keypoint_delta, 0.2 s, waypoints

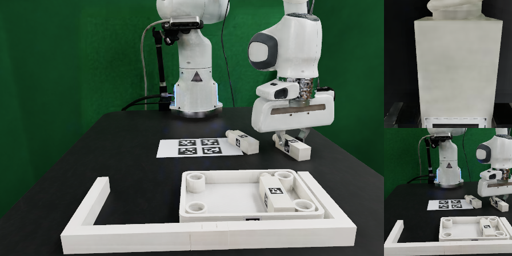R 234 244 676, 0 100 0, 96 0 27, 30. Camera 274, -1 29 96, 100 2 0

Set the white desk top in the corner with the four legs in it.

R500500500509500503490500497
